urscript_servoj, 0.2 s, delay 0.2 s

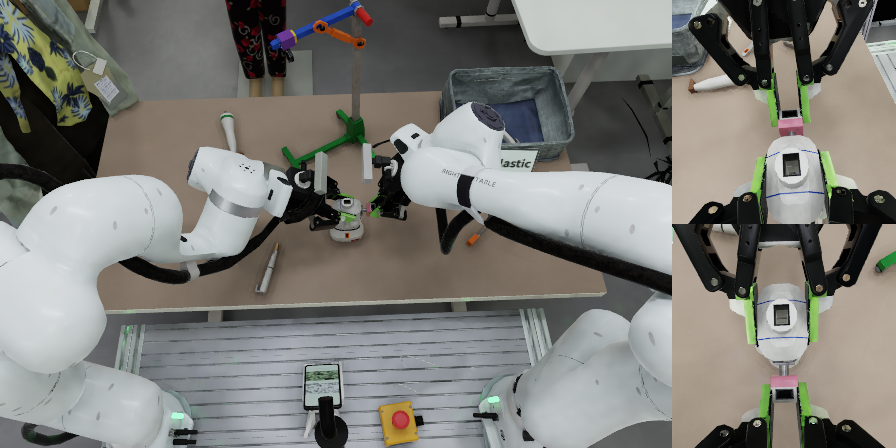R joints 50 -16 -17 -146 33 141 -81, 388 -105 121, -1 50 -86, 100 -1 -1, 22. L joints -13 0 -23 -136 -90 138 129, 388 -46 121, -1 -86 -51, -100 1 0, 41. Camera -140 -8 1093, 45 -1 -89, -4 -100 -1
servoj([0.8706, -0.2870, -0.3031, -2.5427, 0.5762, 2.4600, -1.4065]) # right
rq_move(193) # right
servoj([-0.2213, -0.0021, -0.3950, -2.3727, -1.5778, 2.4015, 2.2460]) # left
rq_move(135) # left

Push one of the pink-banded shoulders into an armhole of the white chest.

servoj([0.8815, -0.2727, -0.2964, -2.5310, 0.5861, 2.4687, -1.3971]) # right
rq_move(255) # right
rq_move(252) # left
